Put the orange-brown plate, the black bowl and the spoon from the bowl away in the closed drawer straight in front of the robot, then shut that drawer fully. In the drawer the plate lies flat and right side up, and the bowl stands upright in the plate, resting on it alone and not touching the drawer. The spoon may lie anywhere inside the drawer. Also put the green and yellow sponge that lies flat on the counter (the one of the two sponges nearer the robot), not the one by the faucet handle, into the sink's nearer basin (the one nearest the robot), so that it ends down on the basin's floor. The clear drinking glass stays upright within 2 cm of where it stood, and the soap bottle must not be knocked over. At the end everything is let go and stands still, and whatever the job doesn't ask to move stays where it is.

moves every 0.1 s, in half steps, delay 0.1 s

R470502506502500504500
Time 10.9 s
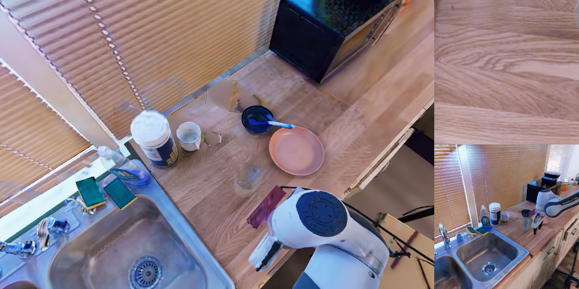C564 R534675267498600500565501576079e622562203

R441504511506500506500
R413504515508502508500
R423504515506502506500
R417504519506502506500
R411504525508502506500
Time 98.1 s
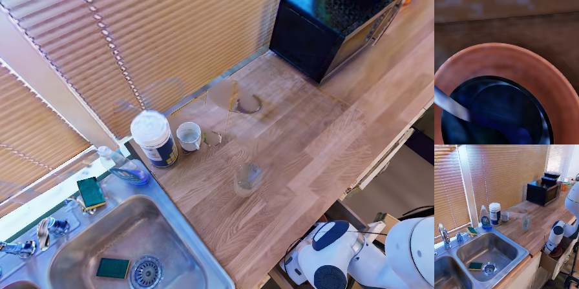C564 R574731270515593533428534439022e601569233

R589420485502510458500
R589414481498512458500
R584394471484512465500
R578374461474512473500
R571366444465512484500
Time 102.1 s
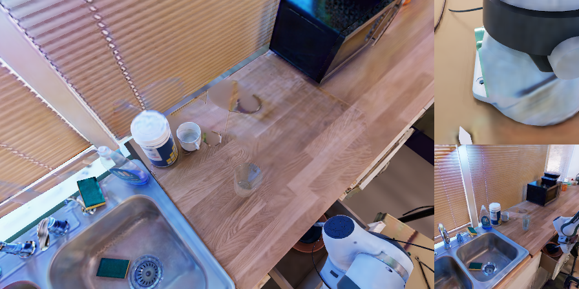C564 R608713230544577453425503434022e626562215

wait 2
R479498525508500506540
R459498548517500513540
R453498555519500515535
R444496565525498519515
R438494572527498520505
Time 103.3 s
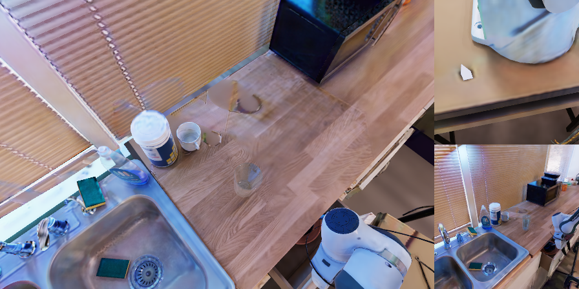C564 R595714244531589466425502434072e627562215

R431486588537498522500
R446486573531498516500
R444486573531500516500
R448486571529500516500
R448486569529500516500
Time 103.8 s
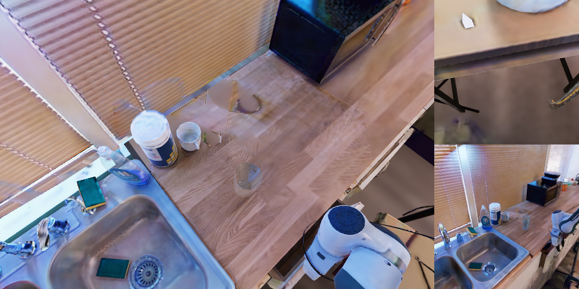C564 R586714254521595479425502434072e627562214

R452486567529500514500
R459488560525500513500
R465488556523500509500
R469490550520500507500
R475492546518500505500
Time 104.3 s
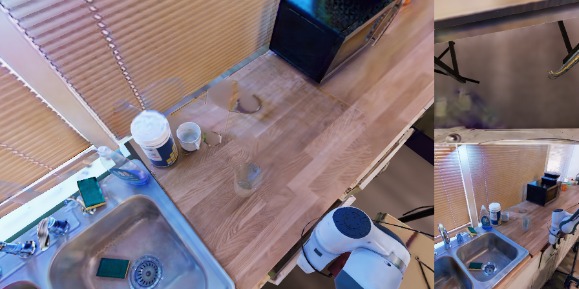C564 R580713260513599489425502434072e627562215

R475494546516500505500
R477494545516500505500
R477496545516500505500
R479496545514500505500
R482496541514500503500
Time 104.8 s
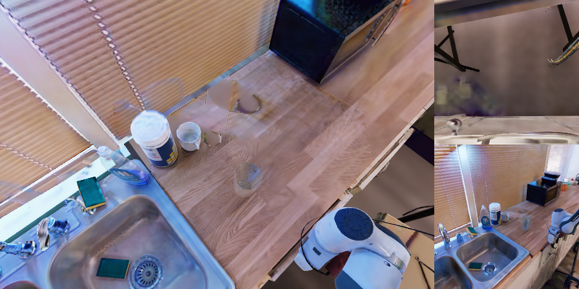C564 R577713263509599493425502434072e626562215

R486496537512500501500
R488494535510500499500
R490494533510500499500
R490494533510500499500
R490494533510500499500
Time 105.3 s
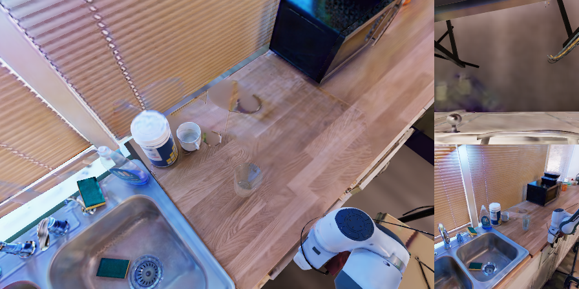C564 R576713264508599494425502434072e626562215

R490496531510500499500
R491498525506500500500
R495500514
R495498510
R494496508
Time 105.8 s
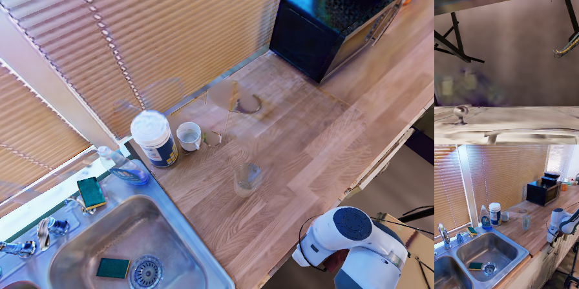C564 R576713267509600497425505434072e625562216

R492496508
R492496508
R492496508
R492496508
R492496508
R492496508
R492496508
R492496508
R500498502
R508498494500500500500
R519474481
R530450466
R528416462
R524388457496500500500
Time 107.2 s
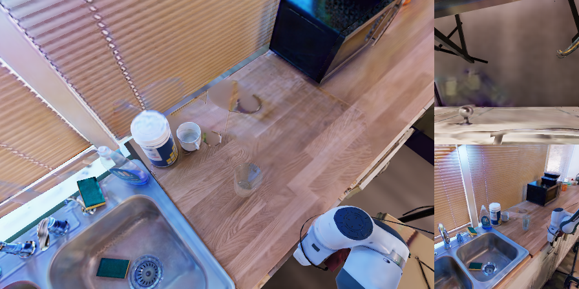C564 R577711268511599498425507434072e628562214

R519370455
R517366455496500502500
R518404457
R516446457
R514484459
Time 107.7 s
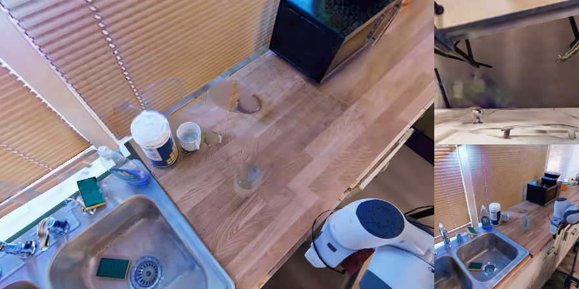C564 R578690267511599498425507435072e647565200

R514504459494498498500
R514510459492498498500
R510508463494500500500
R504504472
R499498480
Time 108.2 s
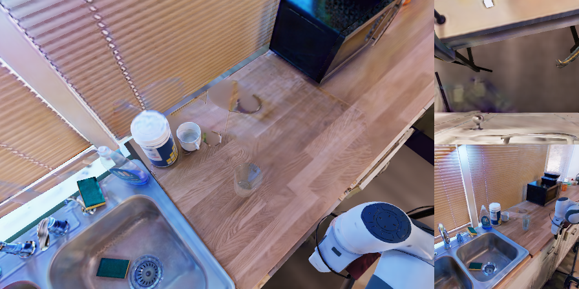C564 R580690264512599497425507434072e651567198

R497494486
R496494492
R496496496
hold
hold
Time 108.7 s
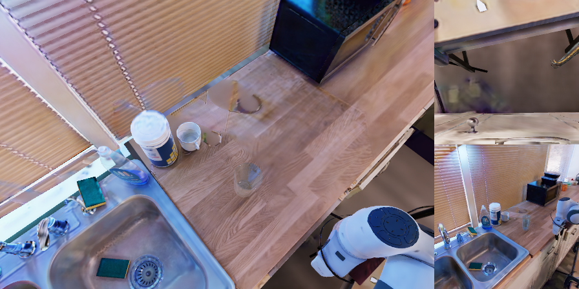C564 R580689262510599496425505435072e653568196

hold
hold
hold
hold
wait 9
R498498504
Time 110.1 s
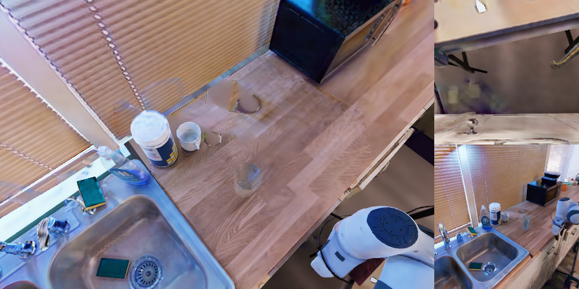C564 R580689261510599496425505434072e653568196

R496498504
R496496504
R496496504
R498498504
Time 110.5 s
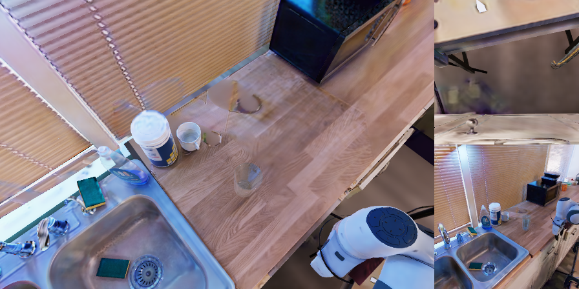C564 R580689261510599496425505434072e653568196

done
